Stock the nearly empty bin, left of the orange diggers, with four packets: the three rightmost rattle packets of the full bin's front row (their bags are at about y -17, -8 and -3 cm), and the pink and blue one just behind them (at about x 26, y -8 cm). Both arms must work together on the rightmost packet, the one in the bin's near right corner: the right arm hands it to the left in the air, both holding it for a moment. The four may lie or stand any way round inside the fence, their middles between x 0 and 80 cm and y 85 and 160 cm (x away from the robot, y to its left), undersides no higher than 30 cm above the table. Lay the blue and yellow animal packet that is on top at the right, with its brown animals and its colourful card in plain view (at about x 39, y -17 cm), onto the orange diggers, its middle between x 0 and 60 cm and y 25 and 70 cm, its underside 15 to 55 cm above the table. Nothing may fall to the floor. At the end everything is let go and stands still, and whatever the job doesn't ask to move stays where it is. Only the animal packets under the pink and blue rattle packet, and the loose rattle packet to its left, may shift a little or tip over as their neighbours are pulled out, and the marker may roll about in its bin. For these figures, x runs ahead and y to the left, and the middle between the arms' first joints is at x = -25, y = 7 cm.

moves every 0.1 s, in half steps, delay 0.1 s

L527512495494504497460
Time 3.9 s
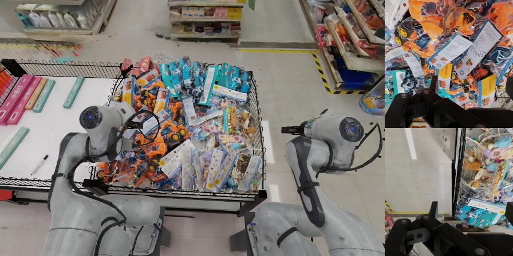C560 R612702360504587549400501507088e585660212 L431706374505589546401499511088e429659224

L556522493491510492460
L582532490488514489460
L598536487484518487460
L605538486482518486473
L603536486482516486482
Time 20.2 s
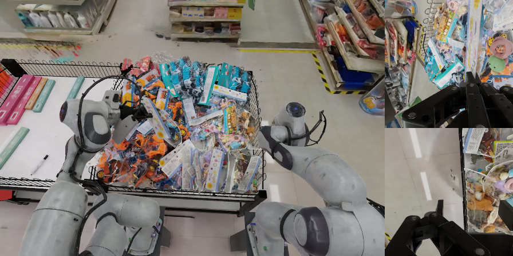C560 R605747376512598518403508521074e587635256 L455694378563567540437574475001e423653233

R491590506490516478500 L409490527504470501499
R488588500492516476500 L409490529504470501499
R486584487497516473500 L408488531506470501499
R485582475500514471500 L406490532506470501499
R485580464502514470500 L406492532504470501499
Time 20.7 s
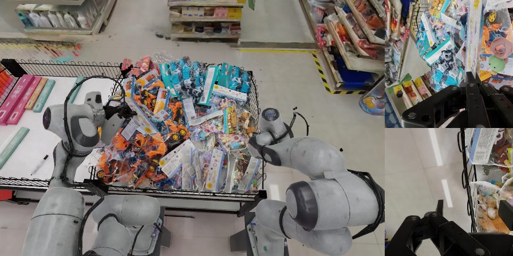C560 R602763375528596510408524530074e585633272 L438693382555566551443574465001e428653231

R482578456504514468500 L404494534504470503499
R483578452504514468500 L401496538502470502499
R483576450504514470500 L402498540501472504499
R487578453501514472500 L400502543499472504499
R489584461501512474500 L397504545499470504499
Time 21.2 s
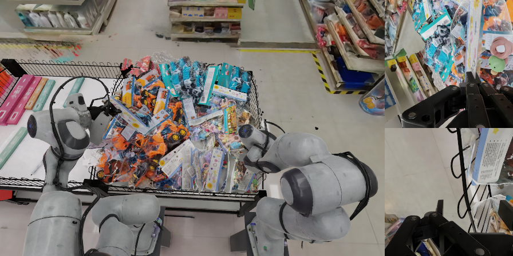C560 R598778366547588509417541538074e585634284 L421691384545565562451575457001e431653231

R490586467502510478500 L395506547497470504499
R489594484501508484500 L393506546497470504499
R487598493500506488500 L391506546497472504499
R485600501500506492500 L393506546497472506499
R487574506499504494500 L391508546497472506499
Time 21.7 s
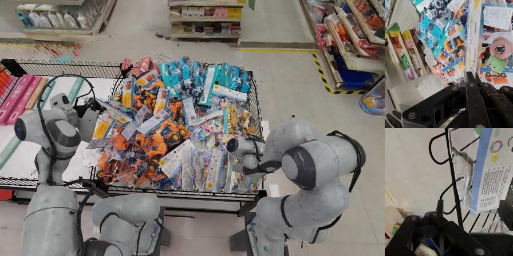C560 R596795359558581507425550543074e591639303 L401691388532565569460576448001e433648236

R492548509 L391508546497470506499
R500520512 L393508544497470506499
R506502513505498495500 L391508544497470506499
R508494512505498495500 L390506543497470506499
R509492508505498495500 L391506544499472506499
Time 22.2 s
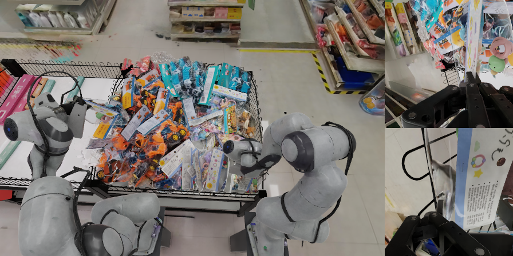C560 R594802359558581504425551543074e595645314 L385691392521565573469575442001e433644243

R505494505505498495500 L390508543499472506499
R504494503 L390508543497470504499
R504494501 L391508544497470504499
R502496500 L390508543497470504499
R504496499 L389508545499470504499
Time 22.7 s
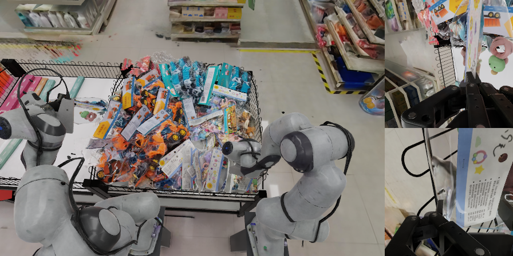C560 R595801360560580506426552543074e594645315 L367691395507565575479575437001e432640251

R504496499 L391508546499472504499
R502496498 L391510548499472504499
L390512550500470502499
L390514550500470502499
L392522552499472504499
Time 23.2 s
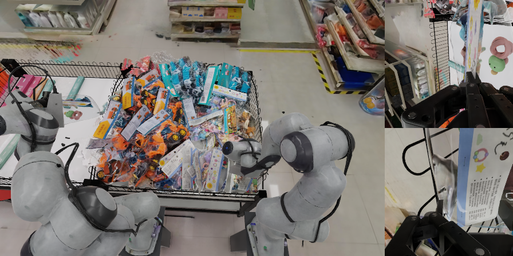C560 R595801361560580507426552544074e594644314 L347692399493566575491574434001e429636264

R499500496 L392528554499472504499
R499500496 L393530554499472504499
R499500496 L397536559499474504499
L400540562499474504499
L403544560499476506499
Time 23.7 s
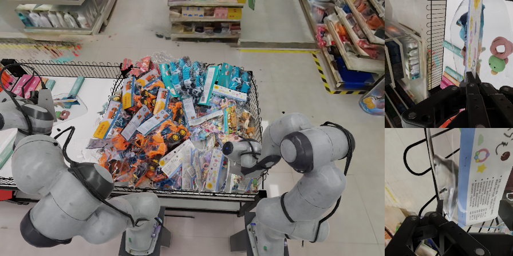C560 R595801360560580506426552543074e594644314 L330696403481566573503574433001e426634279

L404550561498478508499
L404556561498480508499
L407558559498482510499
L409566558498482512499
L412570556496482511499
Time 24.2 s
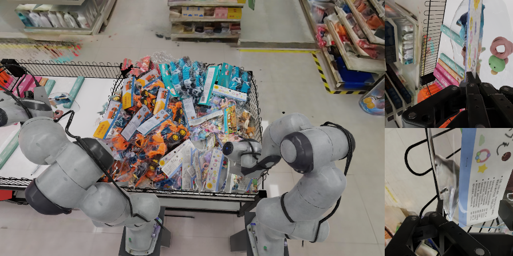C560 R596801360560580507426552543074e594644314 L316704410473566570513575435001e422635297

L414574554496484511499
L417580551496484511499
L415584549496486511499
L419588547494486509499
L421590548494486509499
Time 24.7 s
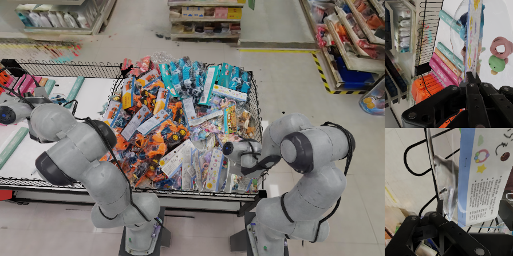C560 R595801360560580507426552543074e594644314 L306715416467566568518575436001e419641314

L423594548496488509499
L426594547496488509499
L426596545496488509499
L426596545496488509499
L426596543496488509499
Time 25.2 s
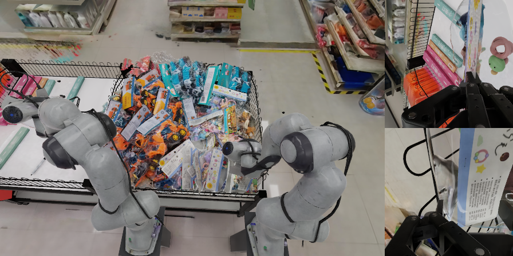C560 R595801360560580507426552543074e594644314 L294729424462567564523574437001e412651329

L426598543496488509499
L426600543496486509499
L429600541498486510499
L429602541498486508499
L429604541499484506499
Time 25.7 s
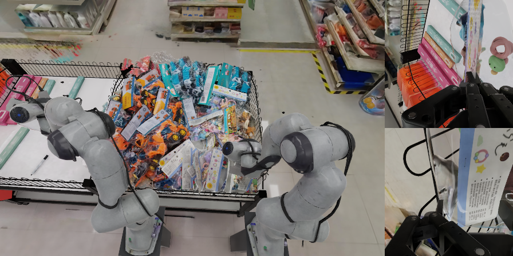C560 R595801360560580507426552543074e594644314 L285743430458567561525574437001e406664340

L427602539499484506499
L427604541499484506499
L429604541499484506499
L431602537499486506499
L446584528498488508499
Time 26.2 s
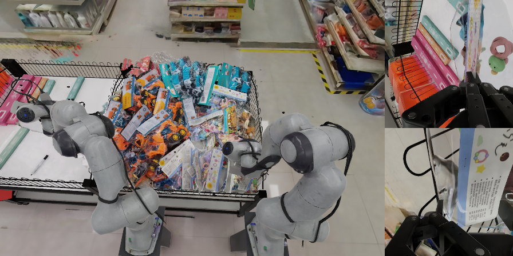C560 R595801360560580507426552543074e594644314 L276755436454567559530574439001e399678347

L451576523496490507499
L456568518496492507499
L460562515496492507499
L463558511496494507499
L468556508496494507499
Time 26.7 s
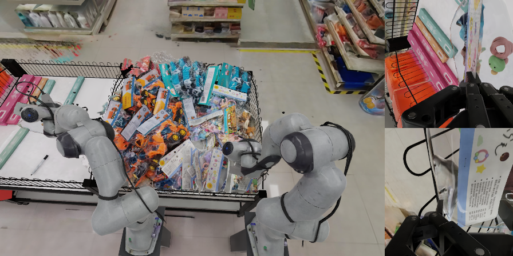C560 R595801360560580507426552543074e594644314 L269764440452566557532574441001e394691350

L473552505496494507499
L475550503496494507499
L477550502496494507499
L477550502495496507499
L478548500495496507499
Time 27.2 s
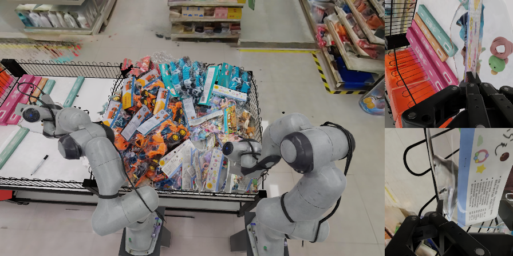C560 R595801360560580507426552543074e594644314 L266767442450566556533574442001e392698350

L482544498495496505499
L486540497497496506499
L491536496497498506499
L491534494497498506499
L491534492497498506499
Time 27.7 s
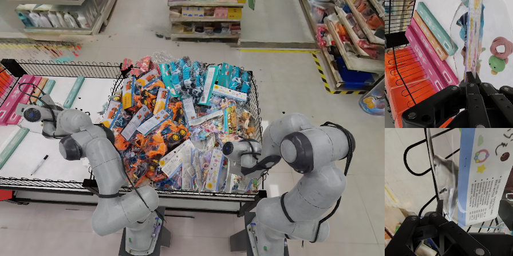C560 R595801360560580507426552543074e594644314 L265769443449566555533574442001e391702351

L491534492497498506499
L493532493
L494524497
L496510499
L498498502
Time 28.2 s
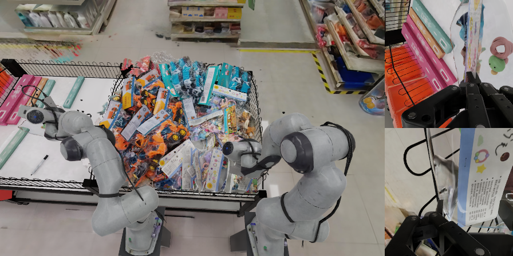C560 R595801360560580507426552543074e594644314 L264774442447566554532574440001e390705351

L500492502
L500490500
L502494498
L504498499
L504500499
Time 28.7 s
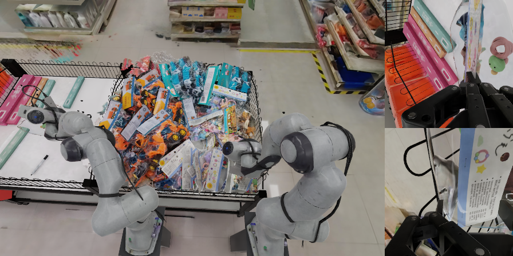C560 R595801360560580506426552543074e594644314 L263773442447565554531575441001e390706351

L504500499
L504500499
L504500499
L504500499
L504500499
L504500499
L504500499
L504500499
L505500497
L505500497
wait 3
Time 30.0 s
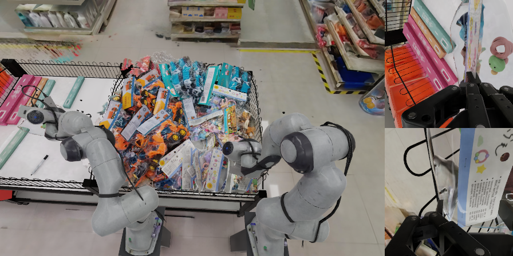C560 R595801360560580506426552543074e594644314 L264773442447565554531574441001e390705351

hold
hold
hold
hold
hold
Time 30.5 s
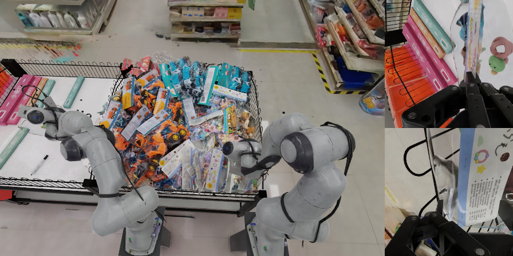C560 R595801360560580506426552543074e594644314 L264773442447565554532574441001e390705351

hold
R500514500 L498530500498500498499
R498528500498502502500 L498558500
R498532500 L496564501
R498542500 L491574502
R499546504 L487572504500498500499
R500544508 L482558507
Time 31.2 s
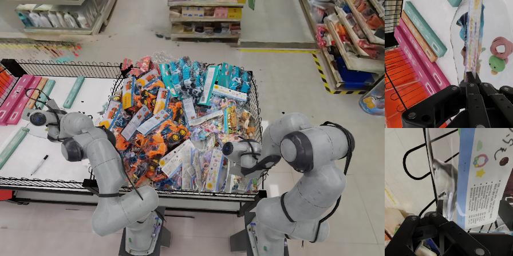C560 R595802359559580505426552543074e594645315 L266781441450568553533572439001e390707351

R499546514 L480548510
R499546516 L480540510505498505499
R499542516 L481532513505498505499
R499544516 L482522511505498505499
R498544518 L482516509505498505499
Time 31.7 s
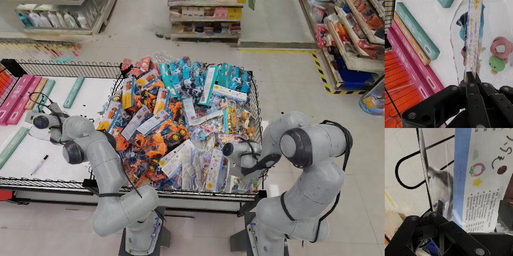C560 R595806358559581503426552543074e596647319 L266788441450569553534571438001e389713350

R498542518 L484514507503498505499
R499542516 L485514505
R499544516 L485514505
R501542516 L485514505
R501538516 L487514506
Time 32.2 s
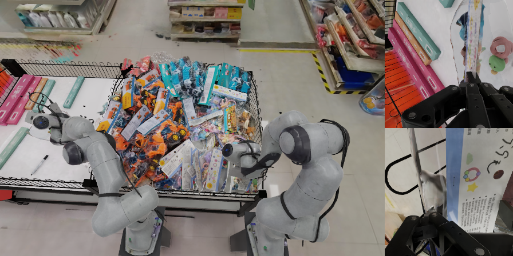C560 R595809358559581504426552543074e596650322 L265789441450568553533572439001e388715350

R502534513 L493512507
R502534511 L498510508
R502532511 L502510509
R502532511 L505508507
R500528508 L507508507
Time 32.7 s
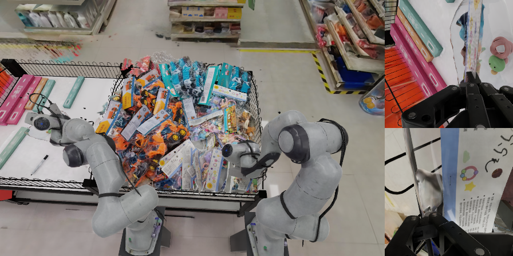C560 R595811360559580505426552543074e597651324 L263789441448566554533574441001e387717349

R497522506 L507508505
R494514501 L507508505
R492508498 L507508505
R492502498 L507508505
R492502498 L507508505
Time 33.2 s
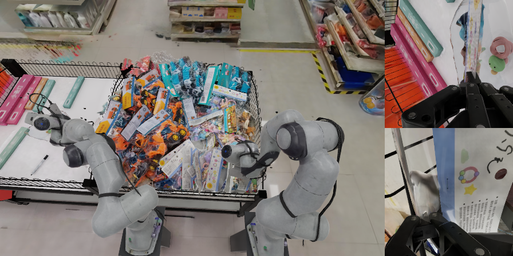C560 R596813360560580505427553544075e597654327 L263789442448566554533574441001e387718349

R492502498502498502460 L507508505498500498529
R492502498502498502460 L507508505498500498529
R493502496500500502460 L507508505498500498529
R495502495500500502460 L507500507500502500516
R495502495500500502460 L504486511
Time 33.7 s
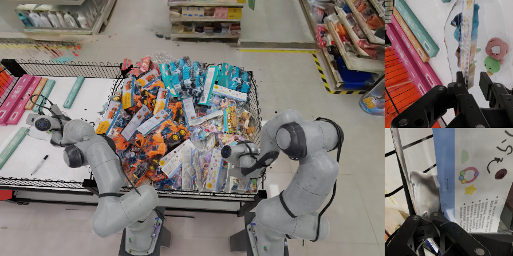C560 R595813361560580506427552543072e597654327 L263793441448568553534573440030e387719349

R495502495500500502460 L502480511
R495502495 L501482506
R495502495 L500488502
R495502495 L500494498
R495502495 L499496496
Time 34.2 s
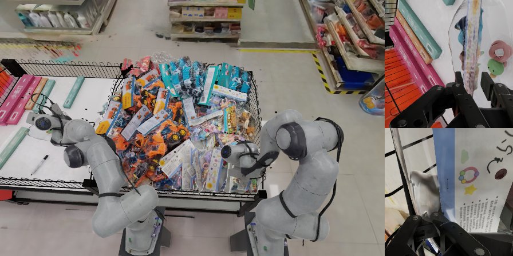C560 R595813361560580506427552543072e597654327 L264791443448567554533573441030e387719349

R495502495 L499496496
R497502495 L501496496
R497502495 L501498496
R497502495 L503500496
R497502495 L503504496
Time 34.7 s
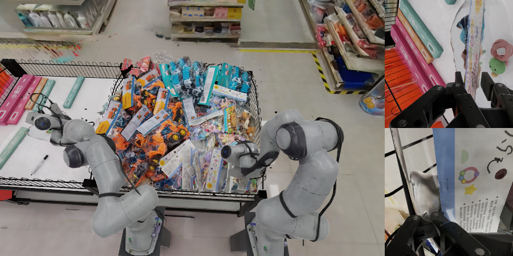C560 R595813361560580506427552543072e597654327 L263790443448566554533574441030e387719349

R497502495 L505504497
R497502495 L504504499
R497502495
R497502495
R497502495
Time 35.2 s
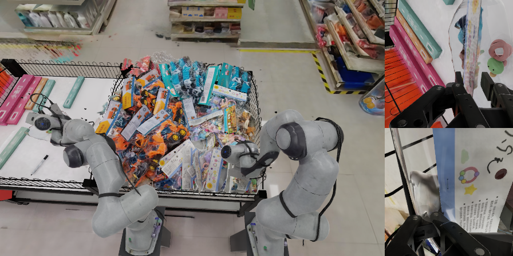C560 R595813361560580506427552543072e596654327 L264790442448567554533573440030e387718349

R497502495
R497502495
R493476496 L523470478498500500540
R489450496 L546442454498502500540
R486412497 L566410442496510499540
R486374497 L586390437490520498540
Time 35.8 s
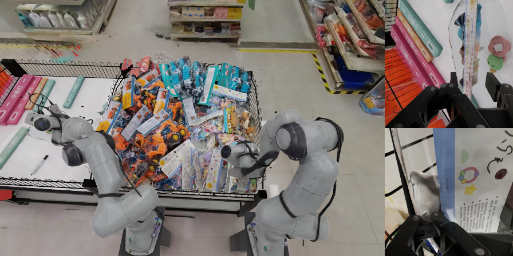C560 R593812361559581505426551544072e595651323 L265785439448566554529573439056e389708349

R496338497 L591384440486530497532
R511360494 L569418448489522496519
R518352491503496496490 L561426449487528495507
R522352484 L553428449484532499500
R518342483 L550420451479540502500
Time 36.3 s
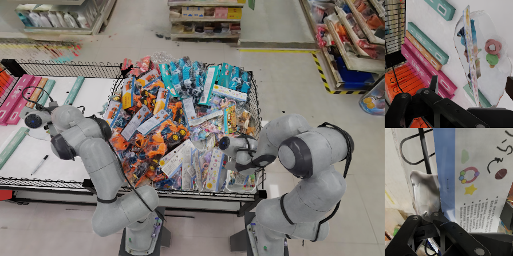C560 R589794363558581505426550544072e590641307 L278769434457570557517569429088e395681346

R517330487 L549404448479544502500
R514326489503498494490 L549394448479544502500
R513326486504496493490 L547390446479544504500
R509328483504496493490 L547390448479544504500
R501334484501494494490 L547392450480544506500
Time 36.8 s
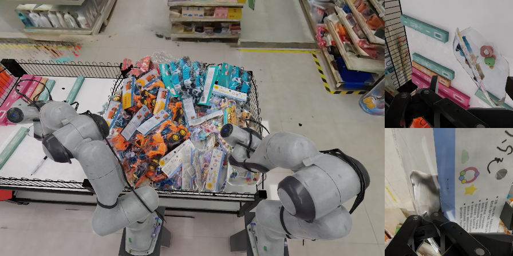C560 R588765365558581506425550543072e581634277 L290750427475578557490556418088e401663336

R494338489501492496490 L546392452480544506500
R478344498498486498490 L546394454482546509500
R464350505498480500490 L545396458482546509500
R444364515496472501490 L549400461486546511500
R429376519494466501490 L550406463487544514500
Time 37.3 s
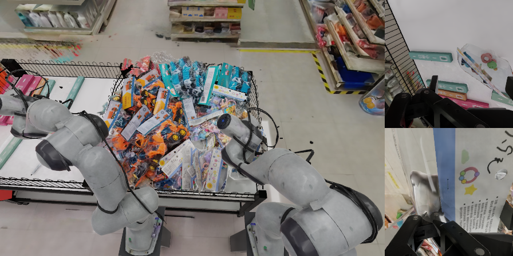C560 R583741368560579513423552538072e578635258 L301734421489584553464546419088e407651327

R424400522493464503490 L549418467493542515500
R422422521491464502490 L547430470495538515500
R434442516491466502490 L538442473497532514500
R431456517492464500490 L540446475499530516500
R426466522492462500490 L543448478501532516500
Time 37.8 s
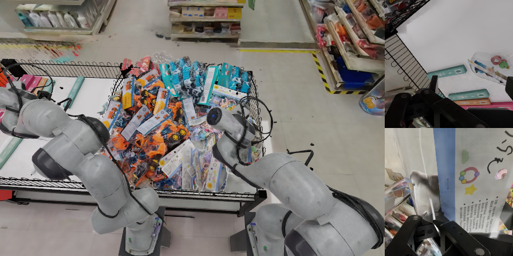C560 R568726375555579526417552520072e579636254 L314722417497586550439538431088e413644317

R433474521494466501490 L536452481501526515500
R427482528494462499490 L542454482505528515500
R424488536494460499490 L548456483507530518500
R436490534494464497490 L538460485507526516500
R433488538494462497490 L542462486511526518500
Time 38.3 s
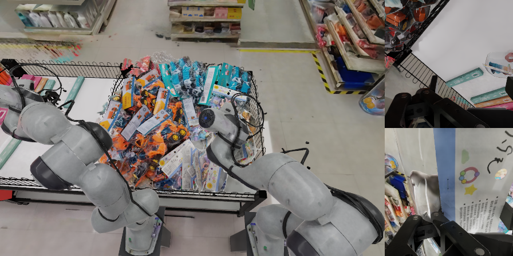C560 R554723379548580537414551500072e580635255 L327717414502586551422533447088e418639309

R428488543495458495490 L543464488514526521500
R437486539497462495490 L533468490512520521500
R431486539497460495490 L538470491514522521500
R427486541497458495490 L542470492516524522500
R436484536497464495490 L532472494517520520500
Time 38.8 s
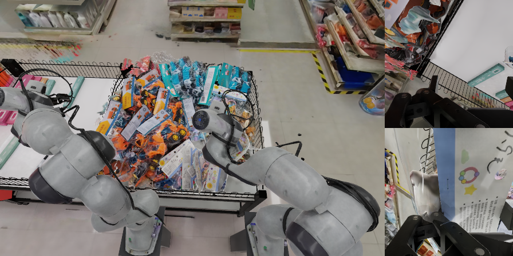C560 R539723386537580547417551478072e580634261 L341715413506583555409527469088e423635298

R433484540497462495490 L536470495519520518500
R428484545497458493490 L541468498521522518500
R437484541499462494490 L531468500521518516500
R431486541499462494490 L536466501521520516500
R426484545499458496490 L540466502523522517500
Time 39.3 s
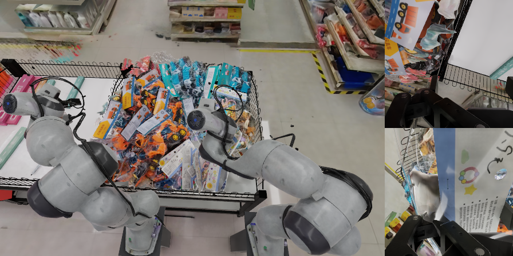C560 R527723392527580553423551462072e579634268 L353715412509581559402519488088e426634290

R435484540499462496490 L530466504522518514500
R430482543499462496490 L534464505522518514500
R428482547499458494490 L538464503524520515500
R435482542499464494490 L529464506522516512500
R428482543499462494490 L534462505524518513500
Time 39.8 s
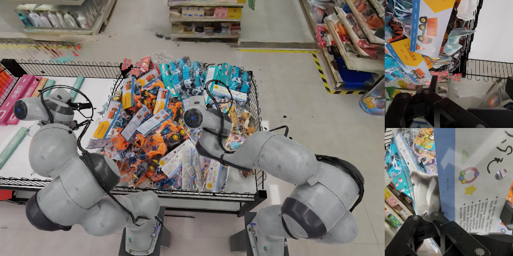C560 R514723398514580558434551445072e579634276 L366715411514577563401510510088e428633282

R424482546501458494490 L538462505524520515500
R433480542501462496490 L527462507522516512500
R430482545501460496490 L533462507522518514500
R425480548501458494490 L537460507524520515500
R434478546503462494490 L527460509522516512500
